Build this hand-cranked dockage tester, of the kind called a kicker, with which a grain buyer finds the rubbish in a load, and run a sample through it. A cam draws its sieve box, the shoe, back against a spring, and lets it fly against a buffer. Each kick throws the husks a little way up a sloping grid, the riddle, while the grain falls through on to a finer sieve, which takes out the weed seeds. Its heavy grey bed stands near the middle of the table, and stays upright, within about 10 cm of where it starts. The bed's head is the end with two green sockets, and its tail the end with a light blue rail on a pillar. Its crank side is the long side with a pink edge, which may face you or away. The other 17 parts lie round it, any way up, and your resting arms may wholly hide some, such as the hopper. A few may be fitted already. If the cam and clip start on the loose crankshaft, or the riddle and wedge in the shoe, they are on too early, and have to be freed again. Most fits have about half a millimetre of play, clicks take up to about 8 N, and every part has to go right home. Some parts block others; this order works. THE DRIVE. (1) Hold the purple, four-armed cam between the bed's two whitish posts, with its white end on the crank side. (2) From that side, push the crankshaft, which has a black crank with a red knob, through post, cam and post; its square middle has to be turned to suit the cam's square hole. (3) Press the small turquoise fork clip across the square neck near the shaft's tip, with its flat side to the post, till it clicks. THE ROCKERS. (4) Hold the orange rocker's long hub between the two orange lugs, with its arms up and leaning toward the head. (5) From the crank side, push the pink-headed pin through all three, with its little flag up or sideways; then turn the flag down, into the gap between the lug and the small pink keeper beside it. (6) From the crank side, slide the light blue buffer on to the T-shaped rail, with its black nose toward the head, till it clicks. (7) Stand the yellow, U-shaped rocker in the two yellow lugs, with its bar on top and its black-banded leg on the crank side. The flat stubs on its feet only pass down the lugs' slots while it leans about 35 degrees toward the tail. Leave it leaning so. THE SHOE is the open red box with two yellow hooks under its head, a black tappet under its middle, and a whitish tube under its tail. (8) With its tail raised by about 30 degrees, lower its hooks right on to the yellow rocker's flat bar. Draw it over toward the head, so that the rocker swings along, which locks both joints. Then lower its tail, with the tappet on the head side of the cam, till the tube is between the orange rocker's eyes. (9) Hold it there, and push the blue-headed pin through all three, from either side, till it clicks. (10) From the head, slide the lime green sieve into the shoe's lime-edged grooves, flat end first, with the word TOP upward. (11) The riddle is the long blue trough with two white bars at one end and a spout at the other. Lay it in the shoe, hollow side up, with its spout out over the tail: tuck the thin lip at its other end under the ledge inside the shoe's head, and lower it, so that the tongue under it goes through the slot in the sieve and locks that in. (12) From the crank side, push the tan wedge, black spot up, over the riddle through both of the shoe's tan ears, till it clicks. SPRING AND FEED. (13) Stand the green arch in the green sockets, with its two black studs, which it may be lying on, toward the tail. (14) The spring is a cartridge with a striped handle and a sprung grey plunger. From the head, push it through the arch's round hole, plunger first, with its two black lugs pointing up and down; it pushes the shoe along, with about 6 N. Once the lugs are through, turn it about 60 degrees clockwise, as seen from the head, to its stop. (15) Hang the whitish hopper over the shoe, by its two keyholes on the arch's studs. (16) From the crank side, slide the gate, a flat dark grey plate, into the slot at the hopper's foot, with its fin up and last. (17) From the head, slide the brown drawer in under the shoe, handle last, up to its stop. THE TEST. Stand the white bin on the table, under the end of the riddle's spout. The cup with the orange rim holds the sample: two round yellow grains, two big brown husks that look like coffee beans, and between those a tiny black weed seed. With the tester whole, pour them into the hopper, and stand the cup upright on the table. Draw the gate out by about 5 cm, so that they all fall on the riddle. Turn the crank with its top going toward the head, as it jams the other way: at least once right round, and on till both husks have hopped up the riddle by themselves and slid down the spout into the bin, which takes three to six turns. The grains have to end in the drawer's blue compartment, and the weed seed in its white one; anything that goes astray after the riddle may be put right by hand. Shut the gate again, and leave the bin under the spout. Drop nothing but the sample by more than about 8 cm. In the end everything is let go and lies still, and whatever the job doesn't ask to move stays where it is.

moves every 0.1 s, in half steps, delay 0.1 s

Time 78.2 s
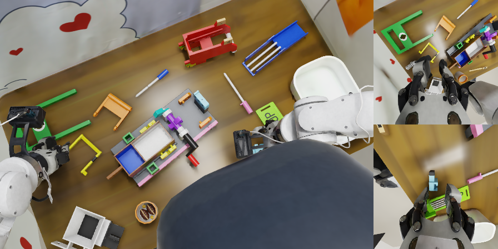C577 R552743293472596497489500599042e630632293 L425708287512588547599487499019e398636183

R511512494499502497500
R511512494
R509510493499502497500
R509510495
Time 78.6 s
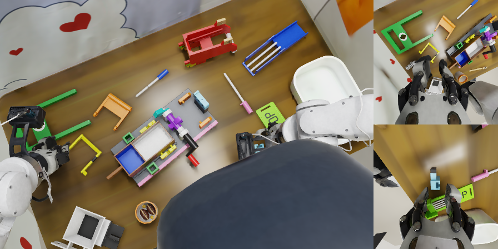C577 R554745292474596497490500599042e631633292 L425708287512588547599487499019e398636183

R506506496e508508492
Re507506494
hold
hold
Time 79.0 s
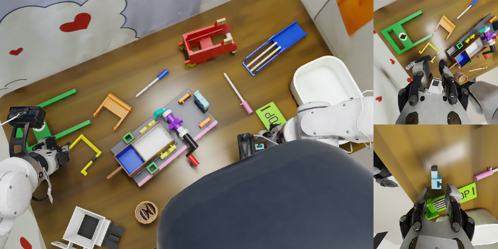C577 R555746291474597497491501600042e631634292 L425708287512588547599487499019e398636183

hold
R492512499504500502500
R487524499
R490526494503498499500
R493514497
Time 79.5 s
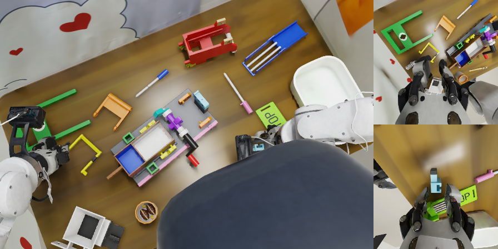C577 R554748291473596499491499600042e629635294 L425708287512588547599487499019e398636183

R494512498
R496514500
R496514498
R494514498
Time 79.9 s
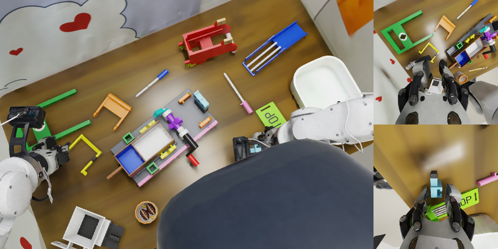C577 R553752291474597500490498600042e625636297 L425708287512588547599487499019e398636183

R494514500
R496514500
R496508500500500500460
R498504499500500500460
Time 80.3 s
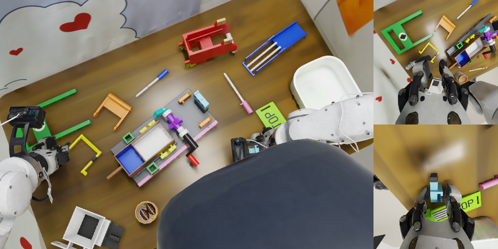C577 R552755291474597500490498600035e623637299 L425708287512588547599487499019e398636183

R498500499500500500473
R500500500500500500476
R498500499500500500476
R498500499500500500476
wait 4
R499482497 L511496500504508502500
R497462497497500501490 L521492502507518503500
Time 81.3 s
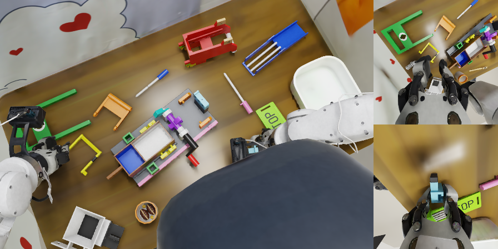C577 R552754291474597500490498600026e623637299 L426708287512587547599487498019e398636183

R479444498489500506490 L534490501509526504500
R465438501482500508490 L539488501511530505500
R472458510491500505490 L526492500507520503500
R468462510489500506490 L522492500507518505506
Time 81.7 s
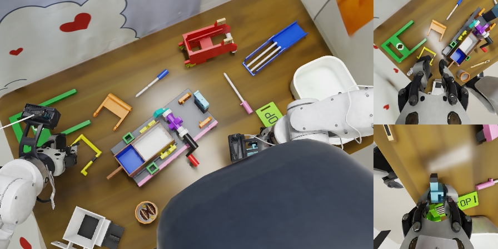C577 R549745289472596490490507599026e626634296 L431706288518585550598490481019e398635182

R455454499477500508490 L528490501508524506506
R456460512484500508490 L528490501507520503500
R458460513484498508490e486498512 L526490500507520503500
R450454505477498508490e480500516 L532488500511526505500
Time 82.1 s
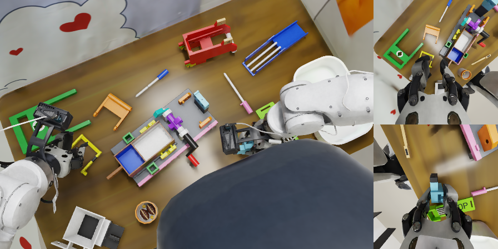C577 R540736288467592476489521597026e623632299 L437704288524582552594495465024e398635182

R456462508482500508490 L526492500509522504500
R459462505482500508490 L526492500507522503505
R454456502475498507490 L530488502508526506505
R458462506482498508490 L527490503509520504500
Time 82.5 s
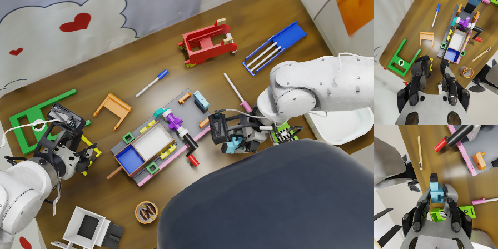C577 R531728288463584461487537592026e619631302 L442701288530580552586501449027e398635182

R458462508482500508490 L532490502509520504500
R453454504475498507490 L535490499509526504500
R458462506482498506490 L532490500507522503500
R459464505482500506490 L527490503509522504505
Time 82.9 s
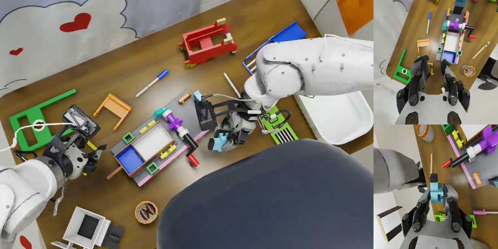C577 R523719288459575448484550585026e613630305 L448699289536577552577507437028e398635183

R454456500475498509490 L534488501511526505505
R459464505482498508490 L528490501507520503500
R459464505482500506490e471514512 L530490502507522503500
R452454500475498507490e465520511 L533488503511526505500
